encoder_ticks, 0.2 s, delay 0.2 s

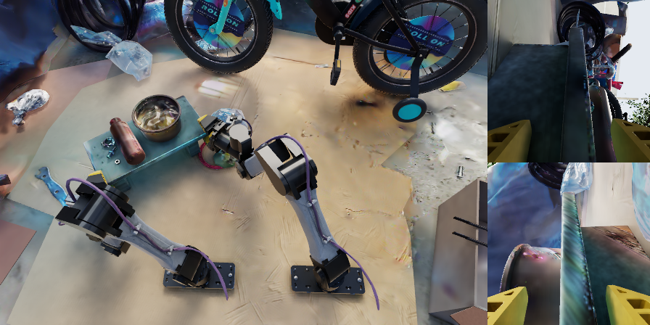R joints 35 137 73 63 -17 90, 464 212 106, 60 80 -2, -2 -1 -100, 56. L joints 71 122 32 88 56 -90, 255 500 96, 97 26 -2, 1 4 100, 58. Camera -157 36 890, 52 3 -85, 4 -100 -1
2449,3602,2874,2766,1849,3075,56,2857,3440,2413,3050,2685,1022,58

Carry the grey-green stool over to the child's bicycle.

2456,3636,2921,2759,1856,3076,56,2831,3458,2459,3040,2659,1016,58
